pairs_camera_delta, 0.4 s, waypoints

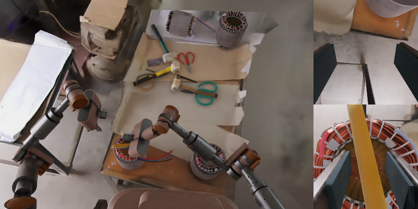R -123 174 1202, -49 32 81, 16 -88 45, 33. L -249 81 1207, 17 50 85, -7 87 -49, 56. Camera 1329, 2 -45 -89

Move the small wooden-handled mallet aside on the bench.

R: position x=+8 y=-7 z=-5 rotation rx=+0.3 ry=-0.3 rz=+0.0 grip=+7 | L: position x=+0 y=+0 z=+0 rotation rx=+0.5 ry=-0.1 rz=+0.1 grip=+1
